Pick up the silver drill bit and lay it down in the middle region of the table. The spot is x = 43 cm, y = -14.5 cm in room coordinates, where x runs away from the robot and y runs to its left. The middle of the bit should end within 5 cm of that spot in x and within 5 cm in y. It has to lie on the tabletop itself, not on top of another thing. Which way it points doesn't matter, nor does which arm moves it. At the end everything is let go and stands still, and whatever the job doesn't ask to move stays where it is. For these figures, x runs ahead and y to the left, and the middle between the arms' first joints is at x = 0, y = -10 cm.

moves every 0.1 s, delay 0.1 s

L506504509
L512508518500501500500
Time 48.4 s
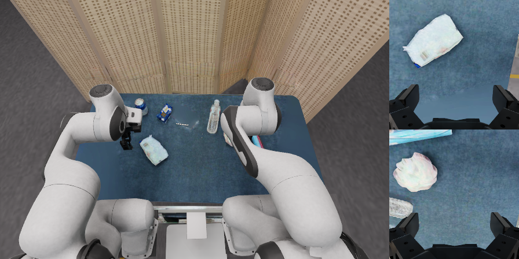C561 R555704359501600502506502400085e560622239 L432707352502600499507499400085e436622235

L524516535500503500500
L534524549500504500500
L544534561499504500500
L548540568497504499500
L550545572497504499500
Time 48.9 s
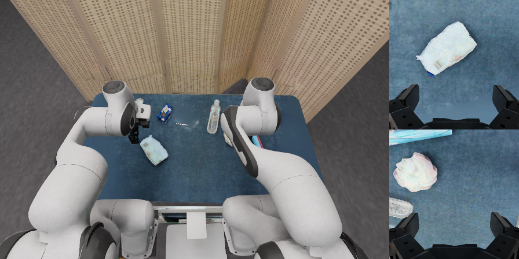C561 R555704359501600502506502400085e560622239 L441713366500600502501502400085e436617250

L549548574497503499500
L548551573497503499500
L548554572497503499500
L545557570498504499460
L543560569499504500460
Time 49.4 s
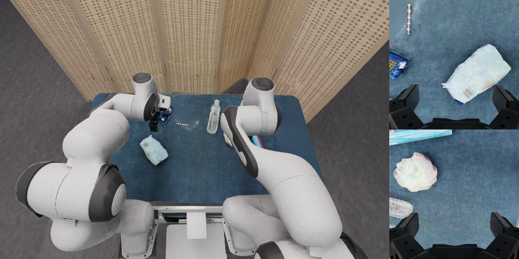C561 R555704359501600502506502400085e560622239 L458728389501600501495501400081e438615282

L540565566499504501463
L539569563499504501472
L534569556499504501481
L530568550500503501491
L524561541500503501500
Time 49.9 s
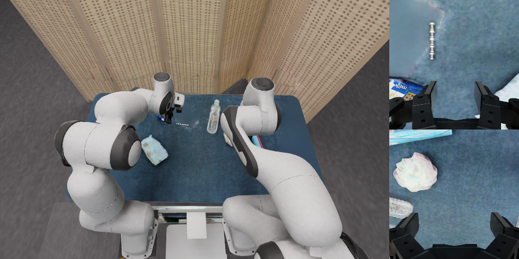C561 R555704359501600502506502400085e560622239 L470750407501600499488499401044e441623310

L519553534
L513541526
L509531521501501501500
L505521516
L504515513
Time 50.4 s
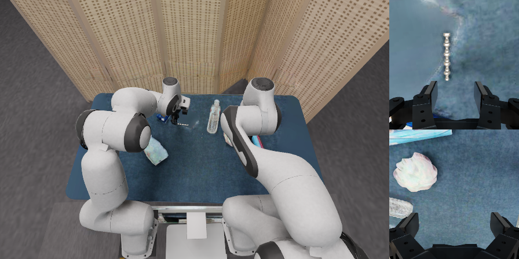C561 R555704359501600502506502400085e560622239 L475765414501600498485498401044e443632324

L503510511
L502507509
L502506508
L501506507
L501506507
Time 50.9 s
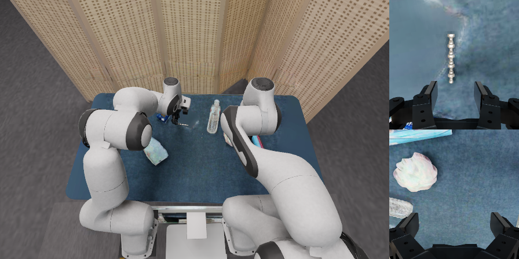C561 R555704359501600502506502400085e560622239 L475765415501600498485498401044e443634325

L501506506
L502506506
L502506506
L502506506
L501506506
L501506506
L501506505
L501506505
L501505505
L501505505
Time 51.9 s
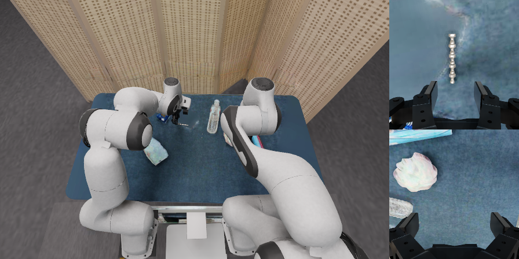C561 R555704359501600502506502400085e560622239 L475766415500600499485499401044e444634326

L501504505
L501504504
L501504503
L501503503
L501503503
L501502503
L501502503
L501503503
L500503502
L500503502
L507506501
L514508500
L520517499
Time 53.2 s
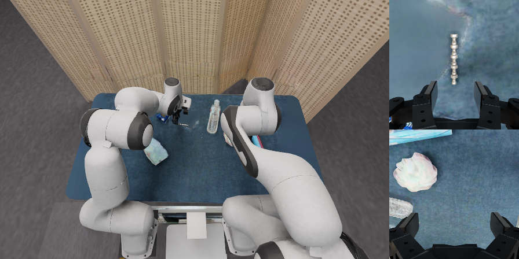C561 R555704359501600502506502400085e560622239 L476767416500600499485499401044e445635327

L522524499
L516528500
L509529502
L503524504
L500518505
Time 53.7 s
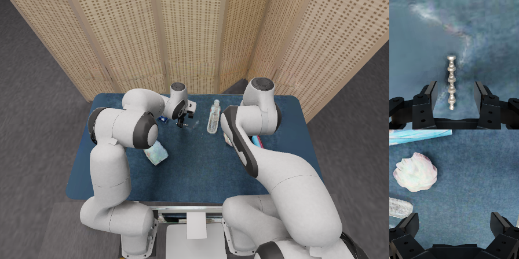C561 R555704359501600502506502400085e560622239 L482775414500600499485499401044e447638329

L500511506
L500507505
L501504504
L501503504
L501502503
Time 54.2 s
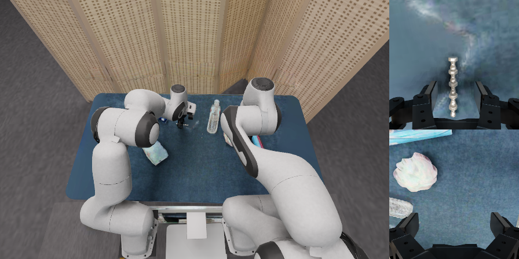C561 R555704359501600502506502400085e560622239 L482778415500600499485499401044e448641331

L501502503
L501502503
L501502503
L500502503
L500502502
L500503502
L500502502
L501502502
L501502502
L501502502
L500502502
L500502502
L500502502
L500502502
L501502502
L501502502
L501501501
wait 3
L500501501501499500460
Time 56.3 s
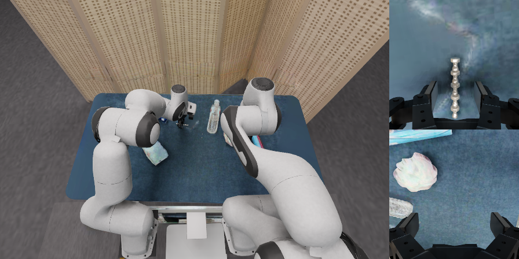C561 R555704359501600502506502400085e560622239 L482778415500600499485499401044e448641332

L500501501501499500460
L500501500500500500460
L500501499500500500469
L500500499500500500479
L500500499500500500488
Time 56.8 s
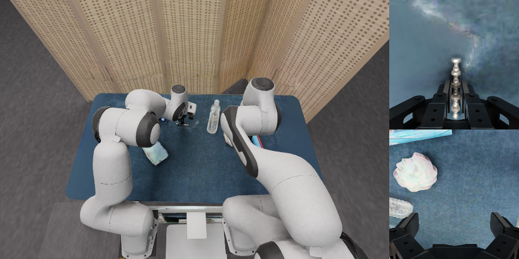C561 R555704359501600502506502400085e560622239 L482778416500600500486500401011e448641331

L500498499500500500489
L500497499500500500489
L499487499
L499477499
L500464497
L500453494
L501450488
L502451482
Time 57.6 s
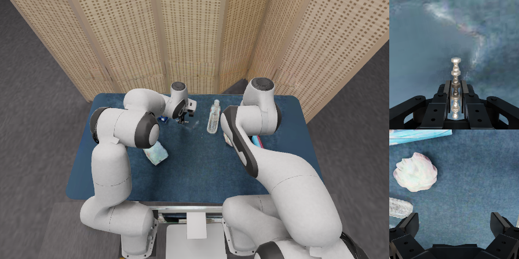C561 R555704359501600502506502400085e560622239 L483770419500600503486503401011e448638329

L502461479497500500490
L502472477496499499490
L500483477496499499490
L498490478495499499490
L498493480496499499490
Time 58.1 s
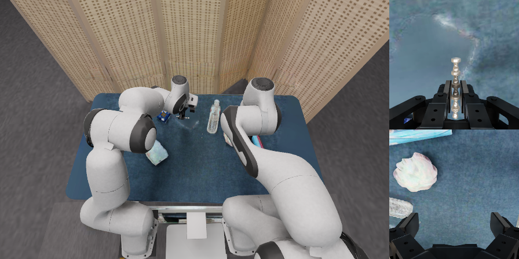C561 R555704359501600502506502400085e560622239 L484761418500600504485504401011e447634324

L498494481496499499490
L498493483496500499490
L498493483496500499490
L498492484496500499490
L498492484496500499490
L498492484496500499490
L498492484496500499490
L498492484496500499490
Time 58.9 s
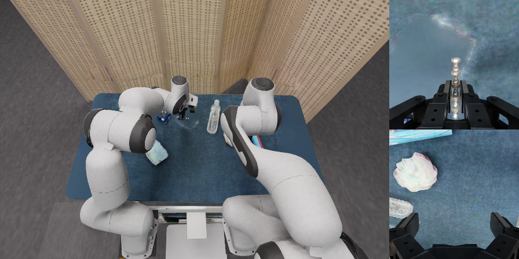C561 R555704359501600502506502400085e560622239 L484761416500600502486502401011e447633323

L498492486
L498494490
L497496494
L498499498
L499502500
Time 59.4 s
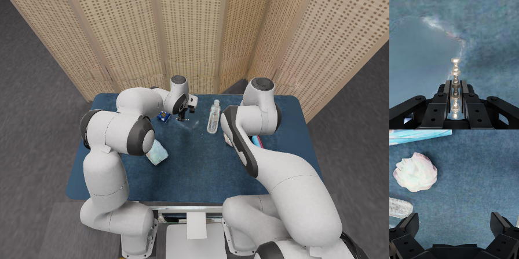C561 R555704359501600502506502400085e560622239 L484759413500600500486500401011e446631321

L500503501
L500503501
L500503501
L500502502
L500502502
L500502502
L500502502
L500502502
L500502502
L500502502
L500502502
L501502502
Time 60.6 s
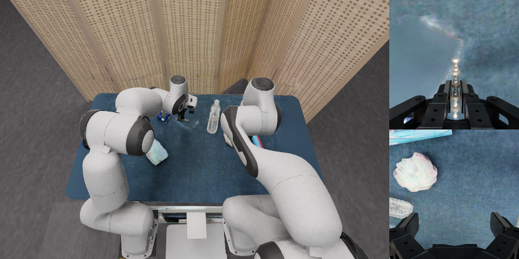C561 R555704359501600502506502400085e560622239 L483759413500600500486500401011e446631321

L501502502
L501502502
L508498492
L514493482
L523491466
L528489453
L532491444
L533495441502498501490
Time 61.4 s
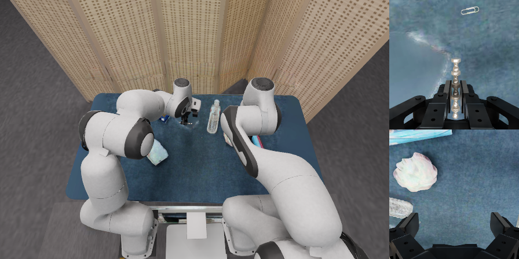C561 R555704359501600502506502400085e560622239 L491758402501600497484497401011e447628317

L532505443503497501490
L530515446504497500490
L522527458504497500490
L515536470504498500490
L507537485503498500490
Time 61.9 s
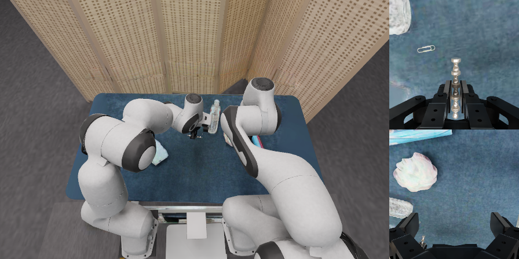C561 R555704359501600502506502400085e560622239 L503763382501600497484497401011e451625312

L503537497503498500490
L501532504503498500490
L501528507503499501490
L503523507503499501490
L505518507504499501490
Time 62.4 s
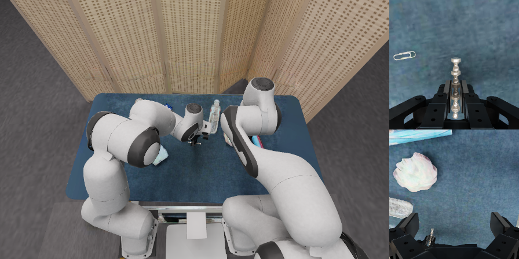C561 R555704359501600502506502400085e560622239 L502773380501600497485497401011e453628315

L506515508504499500490
L506513508504499500490
L505512508503499500490
L505511508503499501490
L505510508503499501524
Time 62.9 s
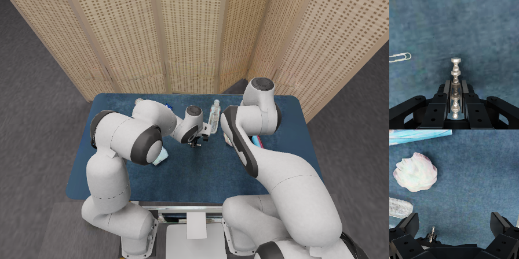C561 R555704359501600502506502400085e560622239 L502776379501600497485497401011e454630317

L506508509503499501524
L506507509504499500524
L506506510504499500515
L506500509503499500505
L505495508503499501500
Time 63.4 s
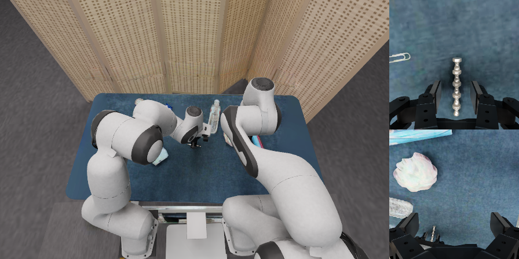C561 R555704359501600502506502400085e560622239 L502777380501600497485497401035e454630317

L505482508503499501500
L505470507
L504457505
L503448503
L501451501
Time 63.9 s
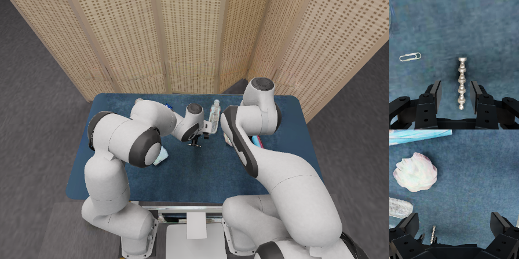C561 R555704359501600502506502400085e560622239 L504768381501600499486500401035e453627313

L500458500
L498474500
L498487499
L498497498
L498501498
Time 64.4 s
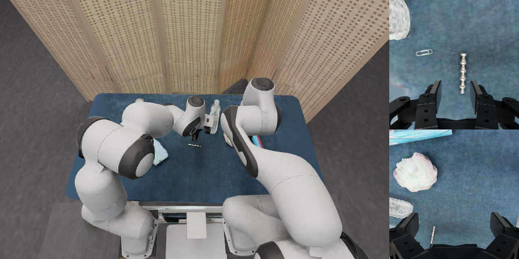C561 R555704359501600502506502400085e560622239 L504758382500600501486501401035e451623306

L498501498
L499501498
hold
hold
hold
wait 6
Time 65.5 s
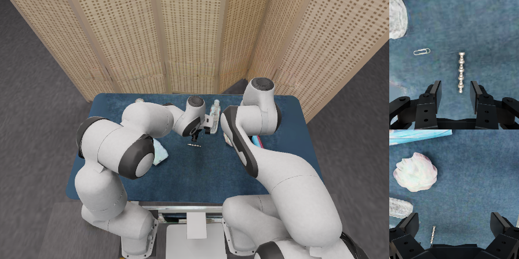C561 R555704359501600502506502400085e560622239 L503758382500600500486500401035e450623306

hold
hold
hold
hold
hold
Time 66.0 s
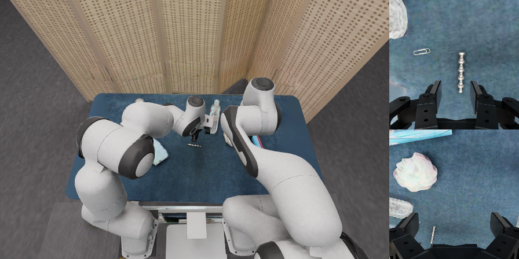C561 R555704359501600502506502400085e560622239 L503758382500600500486500401035e450623306

done
